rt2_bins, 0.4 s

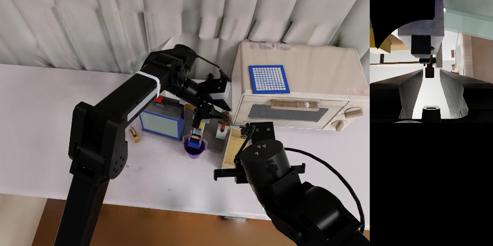R 270 -124 268, 69 8 -72, -12 99 0, 12. L 431 -87 181, -18 -84 -51, 98 -21 0, 26. Camera 38 2 822, 48 3 -87, 6 -100 0

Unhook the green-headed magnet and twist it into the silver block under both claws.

0 139 135 130 126 129 138 255 129 153 146 136 130 136 177
